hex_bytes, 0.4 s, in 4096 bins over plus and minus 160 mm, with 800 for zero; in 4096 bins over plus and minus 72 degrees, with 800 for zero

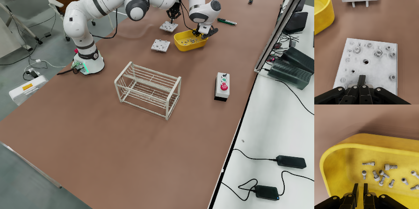R 301 814 1250, -9 86 49, -87 17 -46, 13. L 114 819 1441, -20 85 -49, -93 0 37, 0. Camera 869, -1 81 59, 100 1 0

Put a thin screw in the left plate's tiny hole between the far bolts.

84D82C8CA7FB7F37F3D6F800800800800800800FFF
